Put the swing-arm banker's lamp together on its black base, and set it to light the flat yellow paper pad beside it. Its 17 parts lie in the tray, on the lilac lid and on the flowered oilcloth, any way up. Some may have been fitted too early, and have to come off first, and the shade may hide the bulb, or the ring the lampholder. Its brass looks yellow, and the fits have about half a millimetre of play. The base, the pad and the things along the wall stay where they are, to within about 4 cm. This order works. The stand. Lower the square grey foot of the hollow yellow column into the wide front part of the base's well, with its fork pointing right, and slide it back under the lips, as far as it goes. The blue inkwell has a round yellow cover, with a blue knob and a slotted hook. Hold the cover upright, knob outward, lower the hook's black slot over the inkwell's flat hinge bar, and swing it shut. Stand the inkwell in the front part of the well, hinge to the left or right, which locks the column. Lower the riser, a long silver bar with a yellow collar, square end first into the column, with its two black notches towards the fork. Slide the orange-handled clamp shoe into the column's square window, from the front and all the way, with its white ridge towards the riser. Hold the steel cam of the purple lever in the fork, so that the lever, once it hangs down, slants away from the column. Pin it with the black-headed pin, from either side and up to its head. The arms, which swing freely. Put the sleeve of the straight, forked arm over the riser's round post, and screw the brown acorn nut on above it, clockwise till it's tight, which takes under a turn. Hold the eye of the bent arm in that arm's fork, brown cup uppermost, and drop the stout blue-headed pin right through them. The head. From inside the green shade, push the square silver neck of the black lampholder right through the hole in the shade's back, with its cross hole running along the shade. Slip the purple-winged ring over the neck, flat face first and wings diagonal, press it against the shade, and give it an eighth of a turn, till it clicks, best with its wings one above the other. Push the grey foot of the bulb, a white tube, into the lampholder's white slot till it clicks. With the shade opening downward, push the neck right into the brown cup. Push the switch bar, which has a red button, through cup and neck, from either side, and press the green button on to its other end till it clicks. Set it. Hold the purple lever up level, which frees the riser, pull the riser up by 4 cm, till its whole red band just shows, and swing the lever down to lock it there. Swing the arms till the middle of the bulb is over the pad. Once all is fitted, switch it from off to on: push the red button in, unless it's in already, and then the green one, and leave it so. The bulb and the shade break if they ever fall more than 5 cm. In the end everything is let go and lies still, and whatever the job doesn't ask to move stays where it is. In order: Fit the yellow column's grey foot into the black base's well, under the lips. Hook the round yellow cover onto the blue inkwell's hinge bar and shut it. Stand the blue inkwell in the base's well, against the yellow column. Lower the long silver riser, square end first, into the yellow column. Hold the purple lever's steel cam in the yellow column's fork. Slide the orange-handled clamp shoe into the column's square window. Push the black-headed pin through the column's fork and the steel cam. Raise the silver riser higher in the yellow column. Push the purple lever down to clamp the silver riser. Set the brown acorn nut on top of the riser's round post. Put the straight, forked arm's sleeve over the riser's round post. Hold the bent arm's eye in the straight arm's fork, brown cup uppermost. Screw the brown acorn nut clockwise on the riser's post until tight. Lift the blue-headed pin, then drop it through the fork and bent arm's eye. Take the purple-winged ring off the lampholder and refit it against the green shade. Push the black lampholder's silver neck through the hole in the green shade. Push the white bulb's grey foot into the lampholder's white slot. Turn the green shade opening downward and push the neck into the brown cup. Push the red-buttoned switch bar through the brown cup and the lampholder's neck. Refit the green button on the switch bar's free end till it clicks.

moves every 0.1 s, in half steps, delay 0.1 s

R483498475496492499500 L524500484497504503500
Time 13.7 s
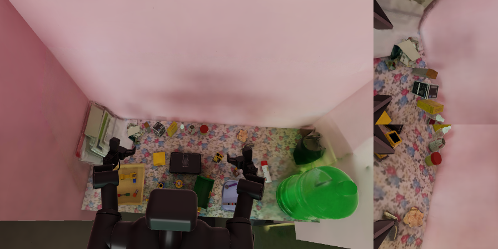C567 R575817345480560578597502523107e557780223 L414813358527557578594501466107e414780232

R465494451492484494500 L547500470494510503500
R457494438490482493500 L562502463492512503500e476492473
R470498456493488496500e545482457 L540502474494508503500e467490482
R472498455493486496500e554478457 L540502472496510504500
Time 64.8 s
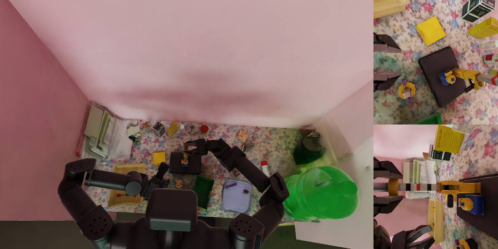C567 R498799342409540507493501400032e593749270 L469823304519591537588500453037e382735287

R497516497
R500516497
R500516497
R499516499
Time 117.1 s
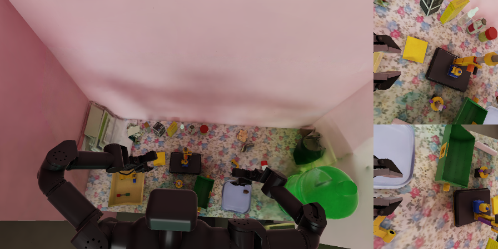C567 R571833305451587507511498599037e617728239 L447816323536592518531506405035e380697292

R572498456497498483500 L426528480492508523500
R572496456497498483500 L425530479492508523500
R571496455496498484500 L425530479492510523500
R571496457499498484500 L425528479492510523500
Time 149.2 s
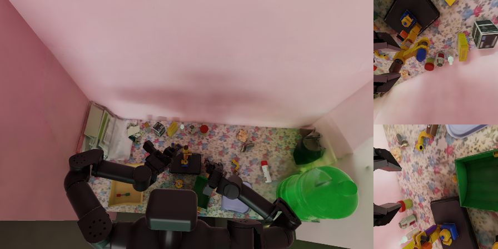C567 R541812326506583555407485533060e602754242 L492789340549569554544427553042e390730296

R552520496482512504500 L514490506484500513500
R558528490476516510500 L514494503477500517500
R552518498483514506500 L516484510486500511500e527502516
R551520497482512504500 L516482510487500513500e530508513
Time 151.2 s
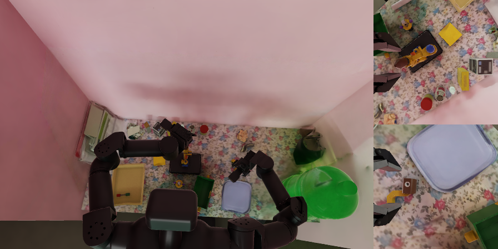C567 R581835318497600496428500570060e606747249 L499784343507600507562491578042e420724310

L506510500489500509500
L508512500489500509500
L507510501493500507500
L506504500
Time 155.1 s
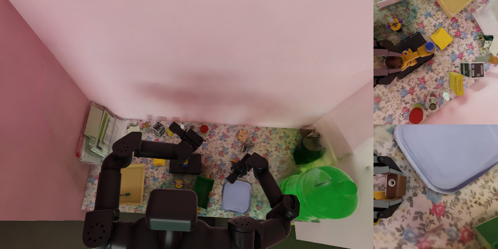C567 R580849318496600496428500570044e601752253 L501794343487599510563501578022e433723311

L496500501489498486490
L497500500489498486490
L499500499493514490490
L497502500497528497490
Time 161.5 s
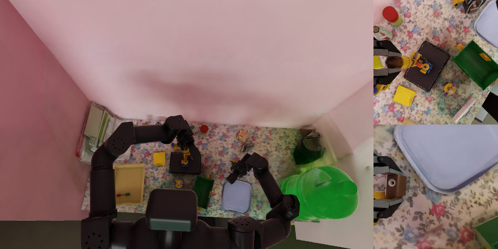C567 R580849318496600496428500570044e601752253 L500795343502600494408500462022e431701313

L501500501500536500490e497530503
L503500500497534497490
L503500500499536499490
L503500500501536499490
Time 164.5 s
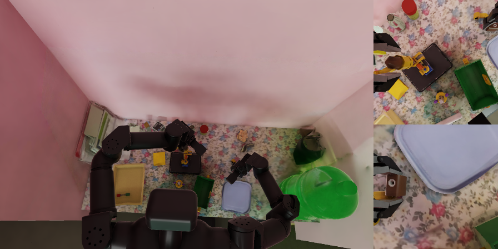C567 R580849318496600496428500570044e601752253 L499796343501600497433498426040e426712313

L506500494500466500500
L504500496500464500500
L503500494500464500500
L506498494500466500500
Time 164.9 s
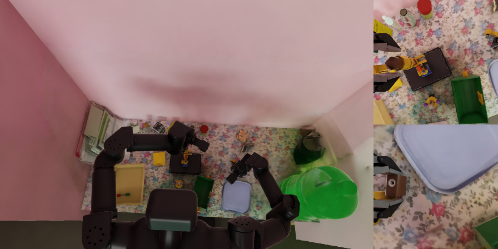C567 R580849318496600496428500570044e601752253 L499796344501600498455498411040e429714312

L506500494500466500500
L504500496500464500500
L504500496500464500500
L504500496500464500500
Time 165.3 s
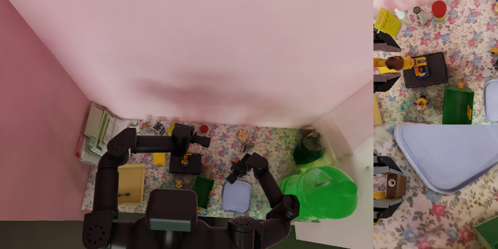C567 R580849318496600496428500570044e601752253 L499796343500600499479499402040e432718312

L506500494500480500500
L506500494
L501500499500500500460
L500500500500500500460
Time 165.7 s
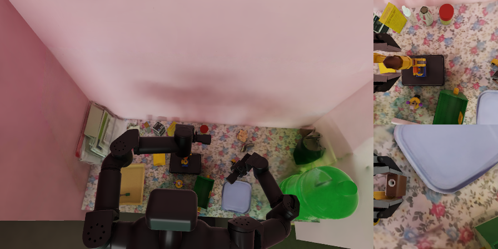C567 R580849318496600496428500570044e601752253 L500796343500600499491499400029e435720312

L500500500500500500472
L500498500500500500479
L500498500500500500479
L500500500500500500479
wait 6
L501500499499516499490
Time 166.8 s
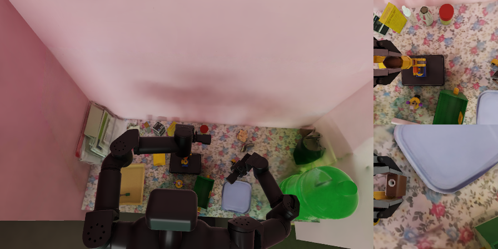C567 R580849318496600496428500570044e601752253 L500796343500600499491499400022e434720312

L501500499499532499490
L496500501500538500490
L494500500501538501490
L496500499501538501490
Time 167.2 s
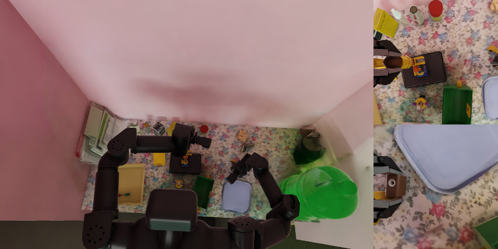C567 R580849318496600496428500570044e601752253 L500796343501600499467499406022e431716312

L497500500501538501490
L497500500500538500490
L497500500500538500490
L496500501500538500490
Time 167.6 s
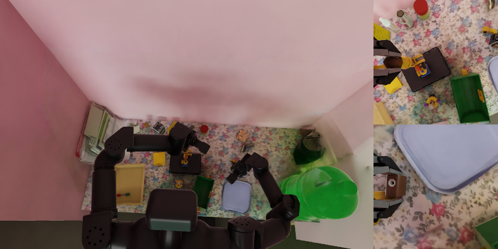C567 R580849318496600496428500570044e601752253 L500796343501600499442499418022e428713313

L497498500500536500490
L497498500500536500490
L497500500500536500490
L497500500500536500490
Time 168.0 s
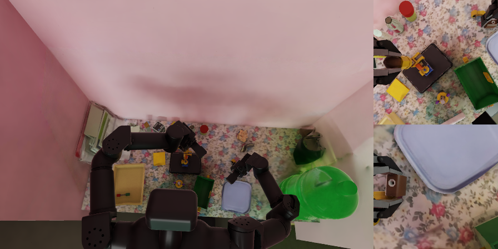C567 R580849318496600496428500570044e601752253 L500796343501600499423500437022e426711313

L497500500500536500490
L497500500500534500490
L499500501500534500490
L500500500500500500490
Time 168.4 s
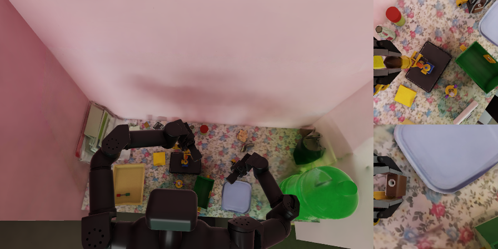C567 R580849318496600496428500570044e601752253 L500796342501600498409500458022e426710313

L500500500500500500490
L500500497500508500490
hold
hold
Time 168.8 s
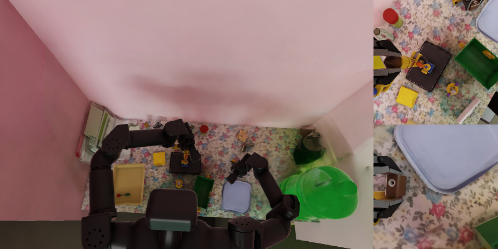C567 R580849318496600496428500570044e601752253 L500796342501600498409500458022e426710313

hold
R499472501 L500500500500502500516
R499444501 L499500501500502500516
R475434503499506510490 L499470501500498500514
R449440497496512521490 L497440503499496499505
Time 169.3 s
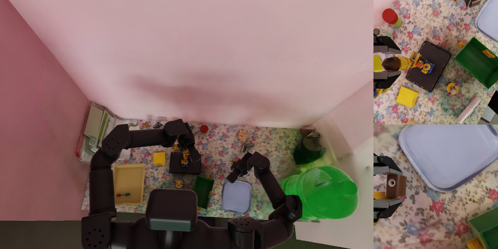C567 R579842318495600495429500570044e603750251 L500796342500600498409499459034e425709313

R435454494492512525490 L490446507494488489500
R438464494492512525490 L480470509491480483500
R449476497493510521490 L477490506490480487500
R448478496492510520490 L480496503489480486500
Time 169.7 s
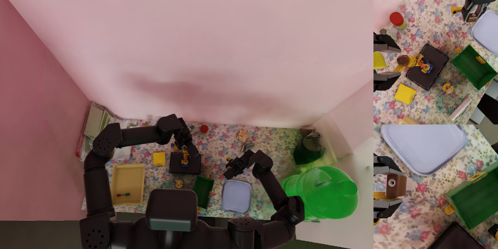C567 R567833317477597491436492577044e604749250 L498788343508599494413504451037e419707312

R438474497490512524490 L479498504487478482500
R445476499493508521490 L479500507489480486500
R446476497494510520490 L480500506489480486500
R436472496493512524490 L479500504486476483500
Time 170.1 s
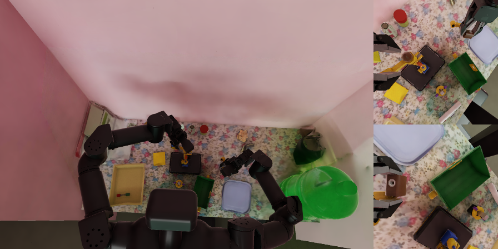C567 R556828316462592488444488582044e603751250 L494787343519597487421508439037e411709310

R445478496493510521490 L477500506489480486500
R446478497493510521490 L479500504489480486500
R436470496492512525490 L479498504489478483500
R445476496493508521490 L477500506490480487500
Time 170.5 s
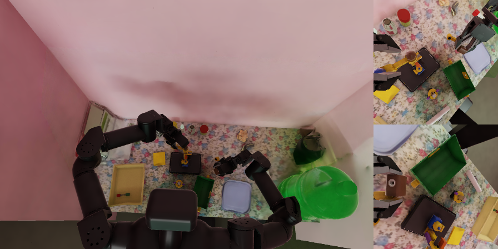C567 R544823316446583487453484587044e602752249 L490787344532593483432511428037e404712308

R446476494493510521490 L479500504489480486500
R436470496492512525490 L479500504486478483500
R446476494493508521490 L477502506489480486500
R446476497493510521490 L477500506489480486500
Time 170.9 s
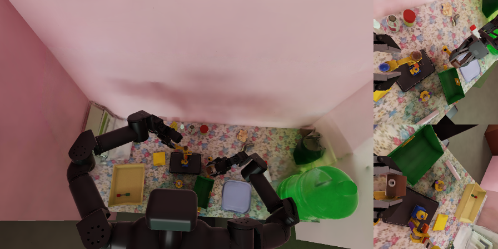C567 R533817315433573486462482591044e600755247 L486787345544588481444511418037e397715304

R438472497490514524490 L479498504489478483500
R445476496492510520490 L479500504490482487500
R445476496493508521490 L479500501489482486500
R438470497493512524490 L477498506487478482500
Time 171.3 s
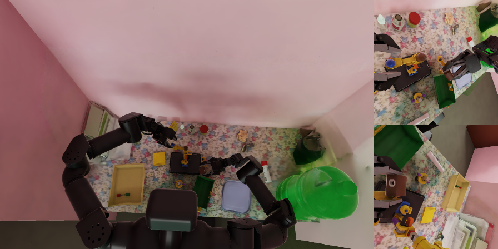C567 R522812314422561488472483595044e598758246 L483787346555581482456509410037e391718300

R446476494493510521490 L477502506489480486500
R445474493493510521490 L477502506489480486500
R436470496492512525490 L477498506487478484500
R445474493493508521490 L475502506489480486500
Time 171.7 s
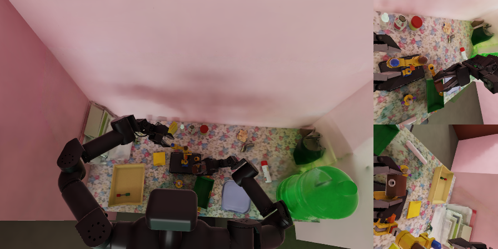C567 R510807314412547492483484597044e595761244 L479786347567573484471506405037e386721296

R446476494493510521490 L487508504490484487500
R438470497492512525490 L497514503490482487500
R445474493492508523490 L499514501491486492500
R446474494493510521490 L496508499496494496500
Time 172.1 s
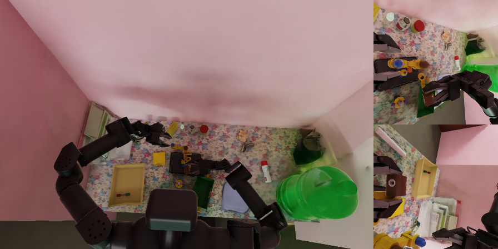C567 R499802313405532497493488599044e591765242 L477788348575565488483501401037e383724293

R438470494490512524490
R445474493490508521490
R452478494493508518490
R458480497494508517490
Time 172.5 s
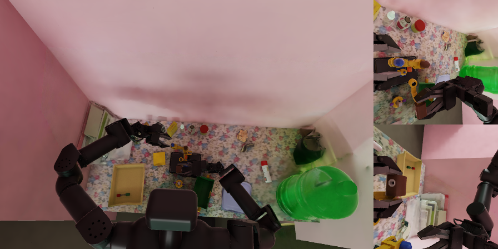C567 R488796313402518503502493600044e586769240 L477788347575564488484500401037e383724293

R459482493494506517490
R467484496494506514490
R475490497496506510490
R480492503497504508490
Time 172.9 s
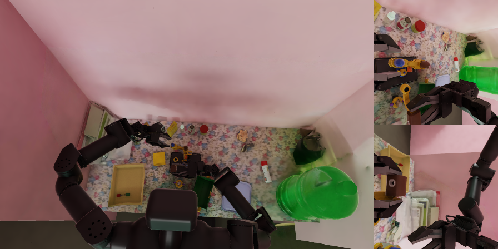C567 R481793312401508508508497600044e581772238 L477788348576564488485500401037e383724292

R484492507499502507490
R489494511
R490492513499502504490
R490492513
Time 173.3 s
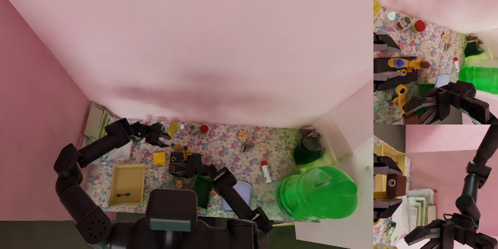C567 R478792314400504509509499600044e579773238 L477788348576564488485500401037e383724292

R490494513499502504490
R493494510
R496498504
hold
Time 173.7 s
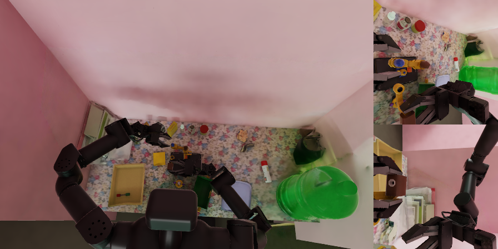C567 R477791315400502510510500600044e577774239 L477788348576564488485500401037e383725293

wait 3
L510508499
L517516497
L521518493
L517518491
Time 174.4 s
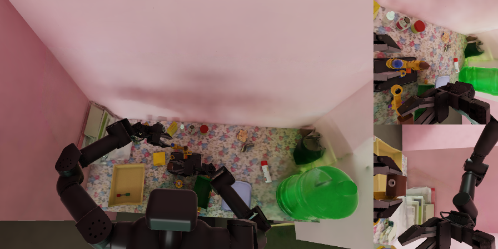C567 R477791315400502510510500600044e577774239 L479790348576564489485501401037e384725293

L514516494
L511512494
L511510494
L513510496
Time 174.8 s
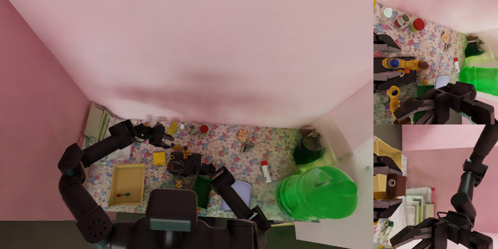C567 R477791315400502510510500600044e577774239 L481792347576564489485500401037e385727294

L513512496
L508510497
L504506496499500501464
L503504497499500501464
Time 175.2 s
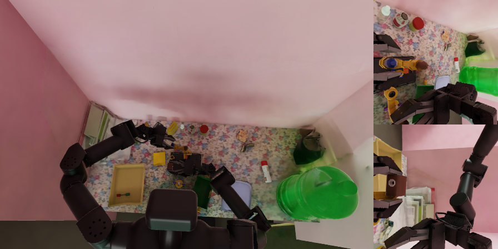C567 R477791315400502510510500600044e577774239 L483793347576564489485500401031e386727294

L503502497500500500475
L503502497500500500483
L501502496500500500483
L501502496500502500483
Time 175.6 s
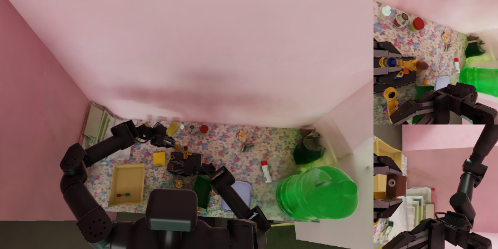C567 R477791315400502510510500600044e577774239 L483794347576564489486500401019e386727294

L501502496
hold
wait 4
L500500492
L499500487
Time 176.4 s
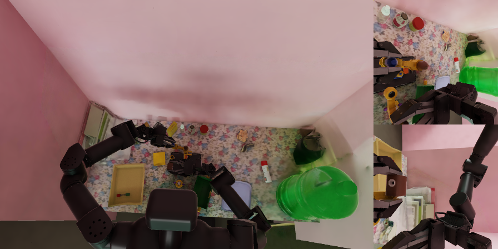C567 R477791315400502510510500600044e577774239 L483794347576564489485501401019e386727294

L497500486
L497500486
L499498484
L499498484
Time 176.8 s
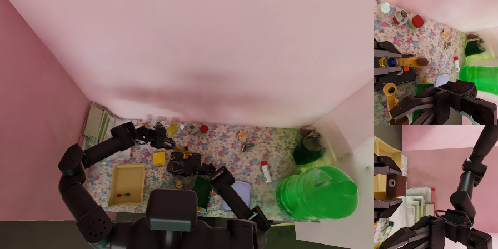C567 R477791315400502510510500600044e577774239 L483793344576564489485501401019e385727293

L499498484
L500496486
L499496487
L500496489
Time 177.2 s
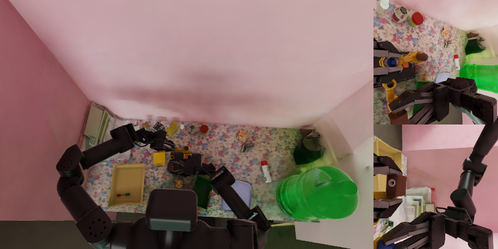C567 R477791315400502510510500600044e577774239 L483793341576564488484500401019e383727292

L500494489
L500494489
L500490492
L501486493
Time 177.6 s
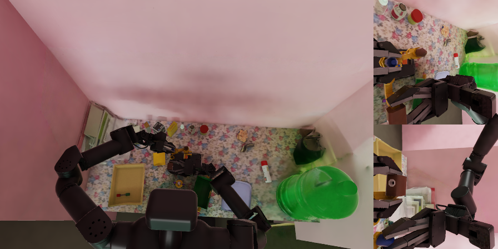C567 R477791315400502510510500600044e577774239 L483793338576564488484500401019e382726291

L501488496
L500486500
L497482503
L497480506
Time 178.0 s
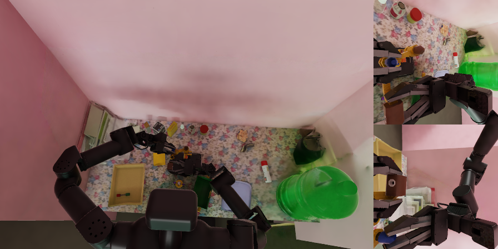C567 R477791315400502510510500600044e577774239 L483791337576564488484500401019e381725291

L499480504
L499480504
L499482504
L499482504
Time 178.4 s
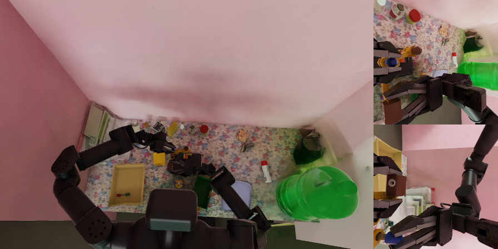C567 R477791315400502510510500600044e577774239 L483788337576564488484500401019e380724291

L499480504
L499480504
L499488504
L499494501
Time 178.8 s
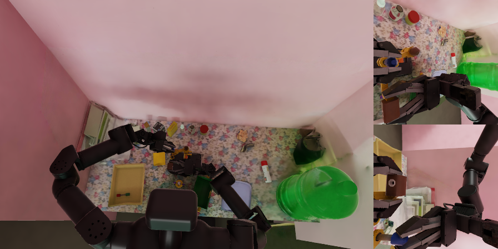C567 R477791315400502510510500600044e577774239 L483786337576564488484500401019e380723291

L499496501
L499496504
L499496504
L499496504
L499496504
L499496504
L499496504
L499496504
L499496504
L499496501
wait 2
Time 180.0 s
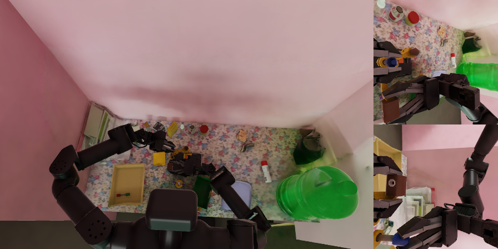C567 R477791315400502510510500600044e577774239 L483785337576564488485500401019e380723290

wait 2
R501500501 L500496500
L500494500
R504500504501500501490 L501494501
R507500507
R506502508501500501490
R503500508
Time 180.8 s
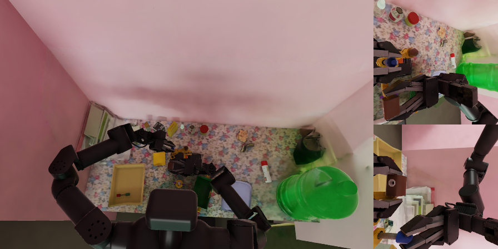C567 R478791316400501510510499600044e577774240 L483784338576564489485500401019e380723290

R501500507
R501498507
R501500507
R501500507
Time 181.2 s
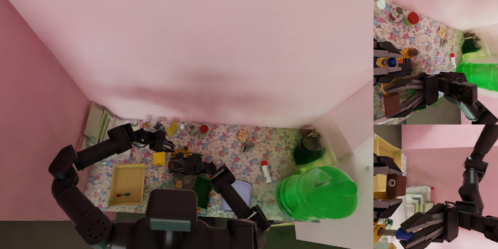C567 R478791318400501510510499600044e576774241 L483784338576564489485500401019e380723290

R503500511
R503498514
R503498511
R501500510
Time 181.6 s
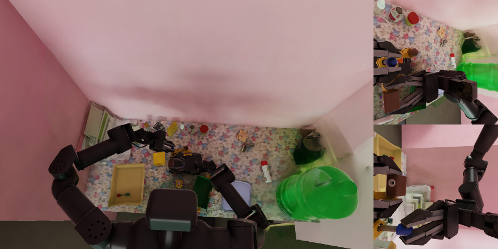C567 R478791319400501510510499600044e576774242 L483784338576564489485500401019e380722290

R501500513
R501500510
R503500511
R503500514
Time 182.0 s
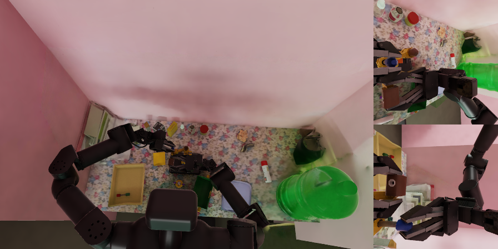C567 R478791321400501510510499600044e575774244 L483784338576564489485500401019e380723290

R503500511
R501500504
hold
hold
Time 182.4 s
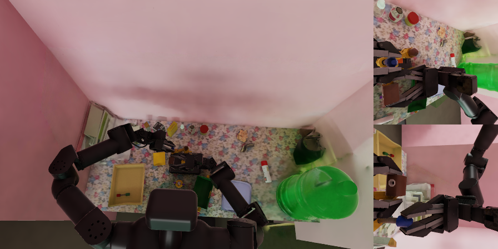C567 R479791323400501510510499600044e575774245 L483784337576564489485500401019e380723290

hold
L499506499
L500510497
L499512499
L500514500500500503490
L500514500
L500512500
